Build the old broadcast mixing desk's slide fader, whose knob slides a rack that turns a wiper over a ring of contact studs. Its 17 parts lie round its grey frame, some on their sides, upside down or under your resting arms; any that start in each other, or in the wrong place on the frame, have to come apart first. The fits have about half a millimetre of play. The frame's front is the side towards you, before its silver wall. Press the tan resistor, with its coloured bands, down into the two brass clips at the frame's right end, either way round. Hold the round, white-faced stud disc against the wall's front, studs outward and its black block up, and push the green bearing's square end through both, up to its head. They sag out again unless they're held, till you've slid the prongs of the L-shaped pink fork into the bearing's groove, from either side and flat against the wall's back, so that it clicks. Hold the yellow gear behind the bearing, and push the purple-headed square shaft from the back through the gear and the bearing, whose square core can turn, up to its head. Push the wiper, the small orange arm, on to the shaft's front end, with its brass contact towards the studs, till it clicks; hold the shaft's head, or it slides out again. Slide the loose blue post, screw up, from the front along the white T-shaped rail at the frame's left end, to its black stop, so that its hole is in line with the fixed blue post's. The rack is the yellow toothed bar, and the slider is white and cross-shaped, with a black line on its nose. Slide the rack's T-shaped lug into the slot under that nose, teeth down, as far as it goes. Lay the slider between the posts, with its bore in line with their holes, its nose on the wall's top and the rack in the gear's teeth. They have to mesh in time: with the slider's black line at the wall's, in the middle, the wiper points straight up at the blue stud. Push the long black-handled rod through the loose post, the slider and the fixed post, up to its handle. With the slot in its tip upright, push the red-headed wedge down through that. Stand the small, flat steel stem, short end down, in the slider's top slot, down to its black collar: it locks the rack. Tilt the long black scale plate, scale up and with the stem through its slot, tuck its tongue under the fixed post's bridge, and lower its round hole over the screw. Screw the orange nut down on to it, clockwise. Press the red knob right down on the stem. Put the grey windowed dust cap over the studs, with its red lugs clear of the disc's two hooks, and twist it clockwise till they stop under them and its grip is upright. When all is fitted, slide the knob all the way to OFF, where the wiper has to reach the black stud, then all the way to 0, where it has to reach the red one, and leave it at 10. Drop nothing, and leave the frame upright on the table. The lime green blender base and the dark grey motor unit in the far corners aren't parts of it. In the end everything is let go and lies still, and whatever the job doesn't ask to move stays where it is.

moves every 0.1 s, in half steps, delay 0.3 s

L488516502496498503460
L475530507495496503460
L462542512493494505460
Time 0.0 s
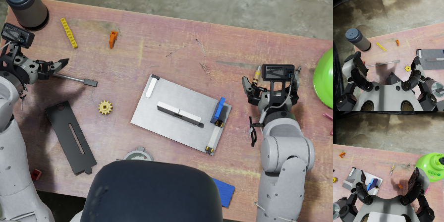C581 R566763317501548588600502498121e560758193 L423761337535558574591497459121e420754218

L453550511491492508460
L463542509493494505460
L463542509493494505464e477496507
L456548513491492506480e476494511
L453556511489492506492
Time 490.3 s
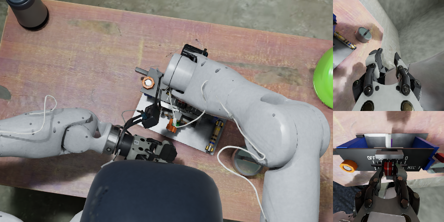C581 R512794304504600506592499461027e550670269 L510768260594517469492425434029e385712264

L544546487525516505500
L536530487519512502500
L538530495520510500500e536526505
L547542499527512501500e550532506
L540528496518508500500
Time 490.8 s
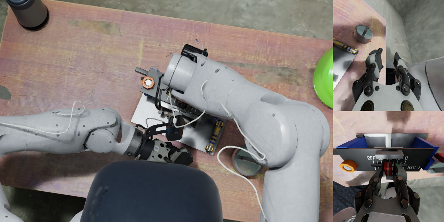C581 R512794304504600506592499461027e550670269 L521778255588528461484440422029e397718269

L541528502518508500500
L551538508527510501500
L544528506520506498500
L545526510520506498500
L554536516528506499500
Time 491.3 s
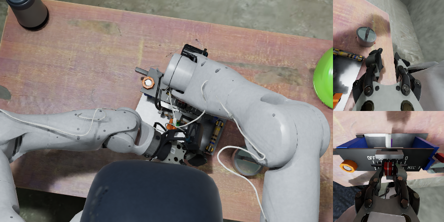C581 R512794304504600506592499461027e550670269 L532788255584538460477458412029e408723271

L549524511522504498500e546520497
L546524515520504498500e544520493
L551528522524502497500
L553520520522502496500
L528512509512502498500
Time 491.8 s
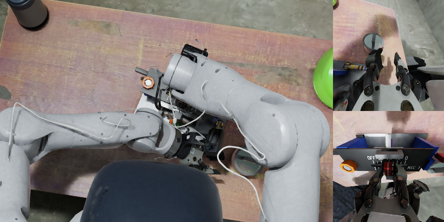C581 R512794304504600506592499461027e550670269 L542795258582543464472475407029e419727272

L522512510510500500500
L525514513512500500500
L526510509512502498500
L520510510510500498500
L516508509508500498500
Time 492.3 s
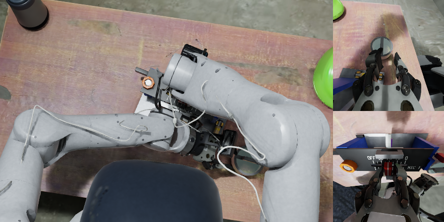C581 R512794304504600506592499461027e550670269 L552799262583547470470491405029e429729272

L511504504
L511504504504500499500
L511506504506500499500
L513506504
L511506504504500499500
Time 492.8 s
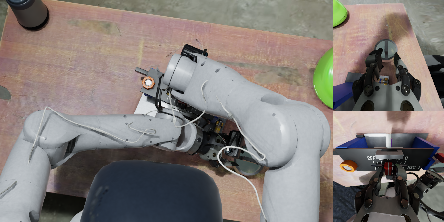C581 R512794304504600506592499461027e550670269 L556801264583548472470498405029e434729271

L509504502
L504504499
hold
hold
hold
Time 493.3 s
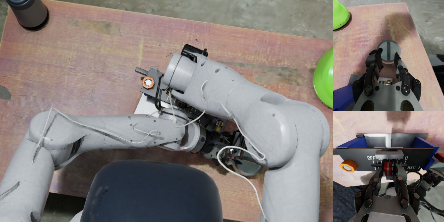C581 R512794304504600506592499461027e550670269 L558802265584548474470501405029e436730271

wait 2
L514508497
L523514493
L519510492
L513510493
L513510495
L515508493
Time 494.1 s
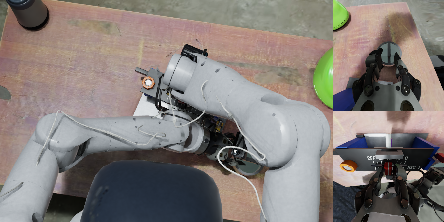C581 R512794304504600506592499461027e550670269 L561804264584548474470501405029e440731269

L511506494
L509506494
L509508496
L511508496
L509506496
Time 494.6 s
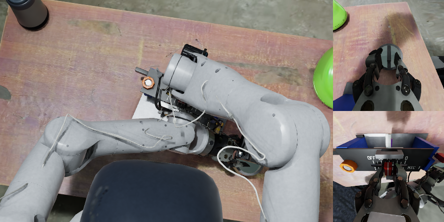C581 R512794304504600506592499461027e550670269 L565806263584548474470501405029e444732267

L505502495
hold
L500502498500502502471
L500502498500502502471
L500500500500500500484
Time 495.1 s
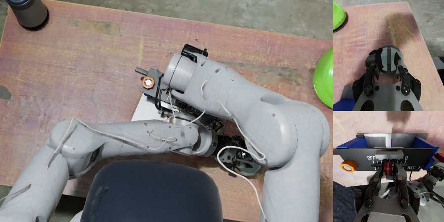C581 R512794304504600506592499461027e550670269 L567807263584548474470501405029e446732266

L498500502500500500489
L498498502500500500489
L498498502500500500489
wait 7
L500478500502500500490
L498456498
L482452500515508501490
L462462501527516505490
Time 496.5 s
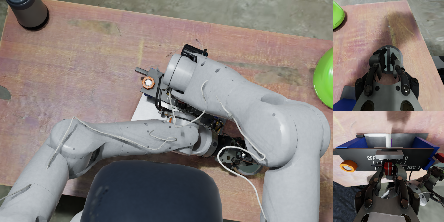C581 R512794304504600506592499461027e550670269 L566806262583549474469501405012e444731268

L451472501532520508490
L451476499532520508490
L453476499532520508490
L451478499532520508490e462470522
L451476501534520506490e463472518
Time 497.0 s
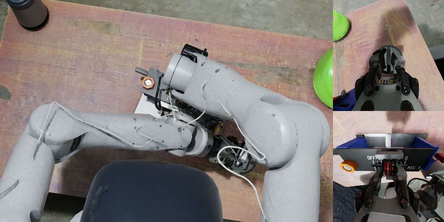C581 R512794304504600506592499461027e550670269 L557797262577559475457519412012e435723275

L453476499532520506490
L453478499532520506490
L451480499532520506490
L451486499532520508490
L451488499532520508490
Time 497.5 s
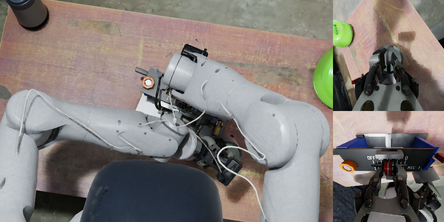C581 R512794304504600506592499461027e550670269 L545793262569570481442538428012e427715281

L451492499532520508490
L449496500532520508490
L451496498532520508490e476482503
L451498498532520508490e476484501
L453498497532520506490
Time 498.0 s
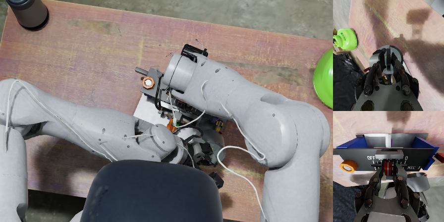C581 R512794304504600506592499461027e550670269 L531790262561579492426552457012e421705284

L449500498532520508490
L449502498530520508490
L451502498530520508490
L449504500532518508490
L451504498532520508490
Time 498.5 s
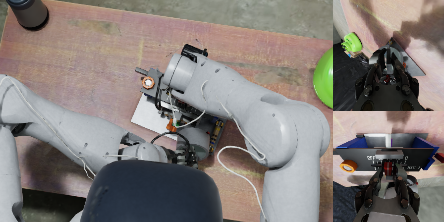C581 R512794304504600506592499461027e550670269 L518790262555583506418555488012e417699285

L448516496530520508490
L451526498530520508490e493508497
L456548496526516507490e501526494
L466560492519512504490
L470562494515510505490
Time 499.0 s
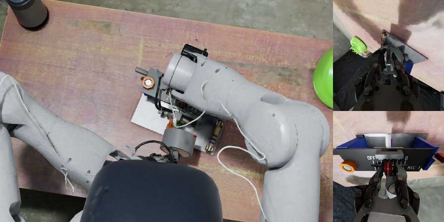C581 R512794304504600506592499461027e550670269 L505793264552583523415548520012e416697285

L483538495509506504490
L489532498505504503490
L492532502506504501490
L490534500506504501490
L493526497
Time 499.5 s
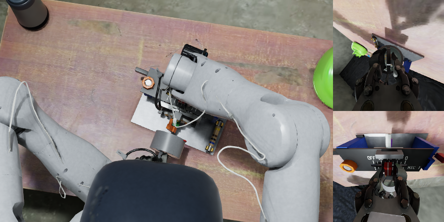C581 R512794304504600506592499461027e550670269 L499805264551581529415542532012e417703284

L496522499502502502490
L498514498
L500508502
L504506507
L506506509
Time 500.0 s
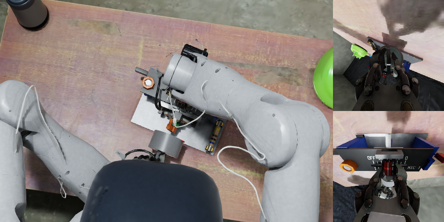C581 R512794304504600506592499461027e550670269 L497811264551580531415540535012e419706284

L506504511
L508504511
L507502507
L505500503
hold
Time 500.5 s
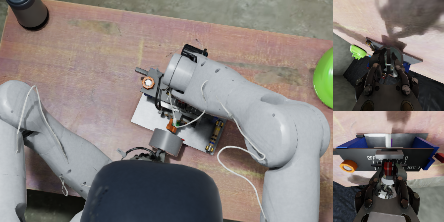C581 R512794304504600506592499461027e550670269 L498812266550581531415540535012e420706284

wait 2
L509498513
L513500526
L515498536
L512498532502500500490
L510498520
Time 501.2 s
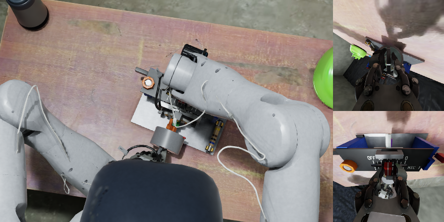C581 R512794304504600506592499461027e550670269 L499812269551581530415540535012e420705284

L509500516
L507500517
L507500517
L504500507
hold
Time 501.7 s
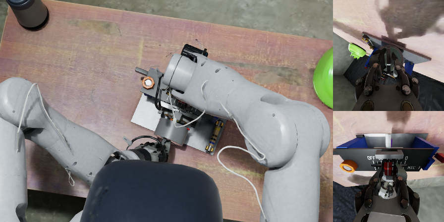C581 R512794304504600506592499461027e550670269 L501812275551580531415540536012e421703285

L503500504
L504500507
L506500509
L506500509
L504498509
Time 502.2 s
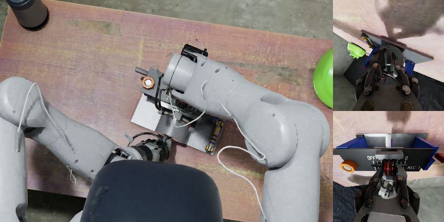C581 R512794304504600506592499461027e550670269 L502812276551580531415540536012e422703285

L504498509
L503500505
hold
hold
hold
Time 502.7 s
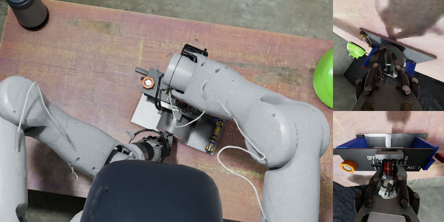C581 R512794304504600506592499461027e550670269 L503812278551580531415540536012e422702285

L503500504502500502490
L503500505503500504490
L501500504505500513490
L501500504508500521490
L500498502510500520490
L500498502510500520490
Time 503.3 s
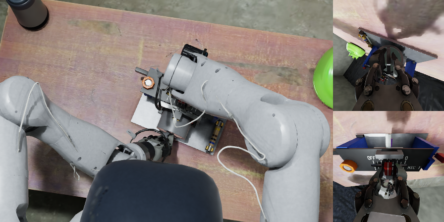C581 R512794304504600506592499461027e550670269 L503813279547582533414535536012e425702285

L502498502510500520490
L502500502510500520490
L502500502510500518490
L502498502508500519490
L502498502507500517490e557484499
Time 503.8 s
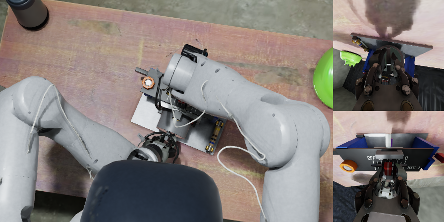C581 R512794304504600506592499461027e550670269 L502813279531587539409515538012e432702286

L505500503507500513490e561476498
L501498506507502513490
L501498504507502513490
L501498504507500513490e551482492
L503500504506500511490e559476490
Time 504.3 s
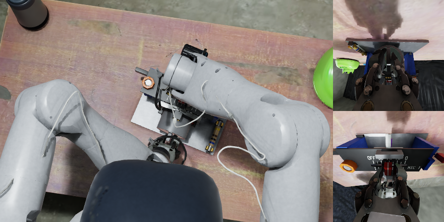C581 R512794304504600506592499461027e550670269 L501813279516588545408498538012e444701284

L501498504505502507490
hold
hold
hold
hold
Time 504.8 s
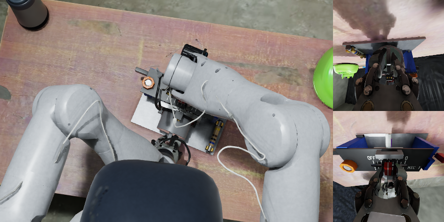C581 R512794304504600506592499461027e550670269 L501813279510587548408489538012e452698283

hold
hold
L501500504502502500514
L500500502502500500508
L500500502500500500505
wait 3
L499488494
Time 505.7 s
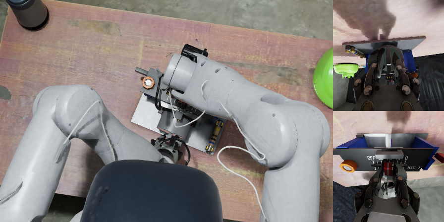C581 R512794304504600506592499461027e550670269 L501813280510587548408489538019e452698283

L497476486
L496468480e518464500
L493468475e524456499
L494472481
L493480483
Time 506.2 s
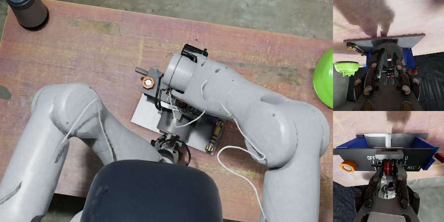C581 R512794304504600506592499461027e550670269 L501808278510587548408490538019e453696283

L495490487
L495500493e510490498
L495504495e510492498
L495502495
L495504495
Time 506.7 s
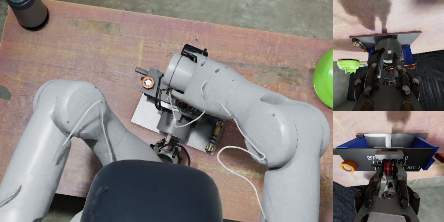C581 R512794304504600506592499461027e550670269 L501803276511587549408490538019e455690283

L495504493
L495504493
L495504493
L495504493
L495504493
L495504493
L497502495
L497502496
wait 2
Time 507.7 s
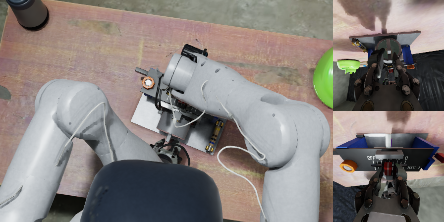C581 R512794304504600506592499461027e550670269 L501803276510587549408489538019e456689283

hold
R489496504 L500502498500500500540
R475494509 L500500498500500500540
R464496513 L500500498500500500539
R463500511 L500500500500500500520
R469502508 L500500500500500500508e511490496
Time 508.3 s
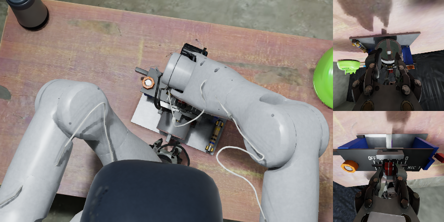C581 R510793305504600506592498461027e548671269 L500804275510587549408489538050e456689283

R474502505 Le513488495
R478500504
R480500504
R482500503
R484500503
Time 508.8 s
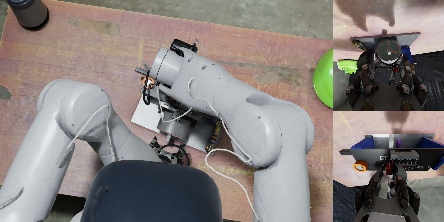C581 R505793307504600506592498461027e544673269 L500804275510587548408489538070e458688283

R484500503
R484502503
R486502501
R492502500
R494500499
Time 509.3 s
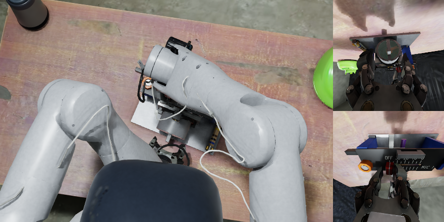C581 R501793309504600506592498461027e542675269 L500804275510587548408489538070e458688283

R494500499
R496500499
R496500499
R496500499
R496500499
R496500499
R496500499
R496500499
R496500499
R496500499
R496500499
R511500492
R527500484
R543500481
R553498488
